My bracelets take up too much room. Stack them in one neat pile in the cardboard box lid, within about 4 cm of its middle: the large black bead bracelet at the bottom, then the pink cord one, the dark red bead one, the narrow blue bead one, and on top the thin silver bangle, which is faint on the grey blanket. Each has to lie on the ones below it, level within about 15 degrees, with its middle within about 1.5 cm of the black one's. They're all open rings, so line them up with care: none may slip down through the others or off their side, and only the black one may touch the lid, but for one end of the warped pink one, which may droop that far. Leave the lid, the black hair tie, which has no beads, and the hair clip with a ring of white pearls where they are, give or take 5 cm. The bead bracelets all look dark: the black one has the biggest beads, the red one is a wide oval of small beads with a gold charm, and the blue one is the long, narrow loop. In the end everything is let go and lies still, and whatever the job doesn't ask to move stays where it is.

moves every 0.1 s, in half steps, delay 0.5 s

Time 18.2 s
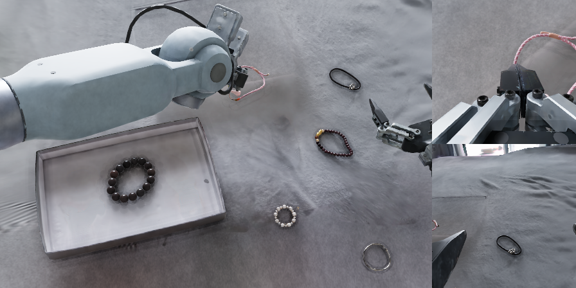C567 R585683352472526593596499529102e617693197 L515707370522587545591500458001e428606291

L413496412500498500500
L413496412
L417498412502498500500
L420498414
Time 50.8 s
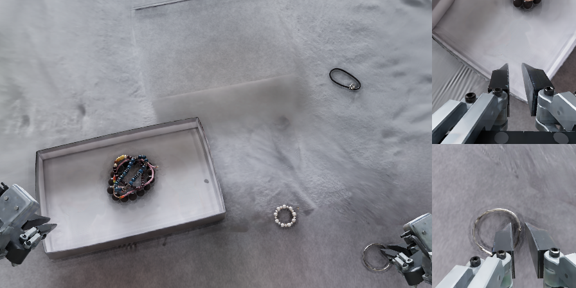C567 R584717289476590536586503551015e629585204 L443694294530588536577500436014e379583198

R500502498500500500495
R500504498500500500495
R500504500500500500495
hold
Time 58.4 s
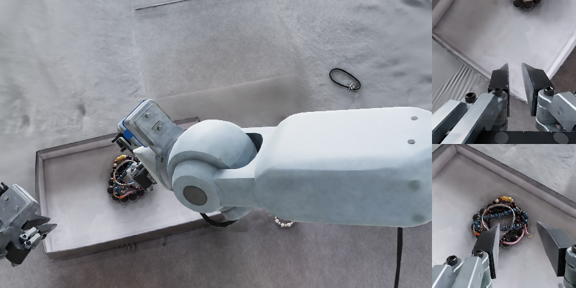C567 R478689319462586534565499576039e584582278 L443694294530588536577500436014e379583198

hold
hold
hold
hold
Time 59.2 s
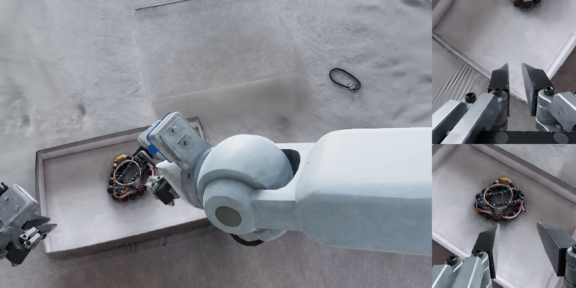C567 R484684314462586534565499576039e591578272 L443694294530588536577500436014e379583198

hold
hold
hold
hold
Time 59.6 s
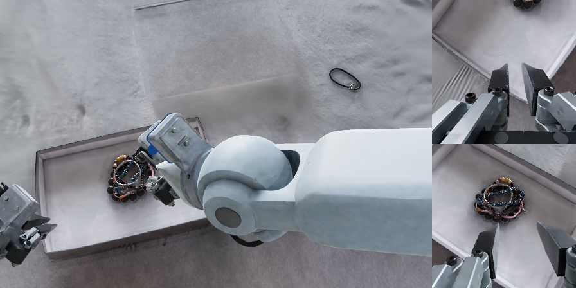C567 R484684314462586534565498576039e591578271 L443694294530588536577500436014e379583198

hold
hold
hold
hold
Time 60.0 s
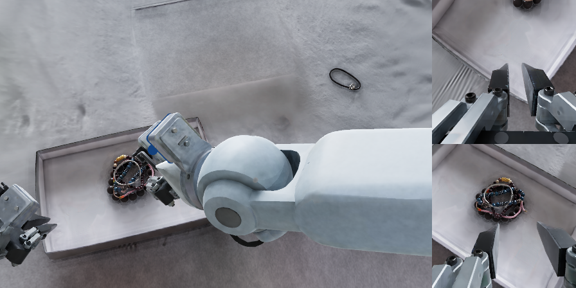C567 R484684314462586534565498576039e591578271 L443694294530588536577500436014e379583198

done
